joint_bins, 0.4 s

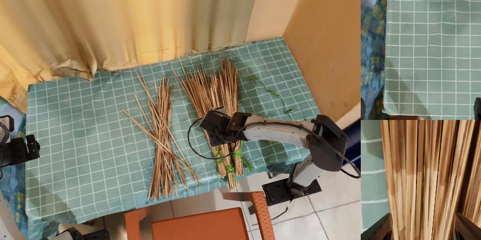R joints 49 95 62 -45 16 46, 254 -182 67, 35 -3 -94, 2 -100 4, 55. L joints 14 78 97 -83 5 12, 278 453 291, 44 2 -90, 2 -100 -1, 98. Camera -99 68 1037, 42 -11 -90, -26 -97 0

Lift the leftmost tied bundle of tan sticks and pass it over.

134 132 130 129 132 132 143 128 128 128 128 128 128 255
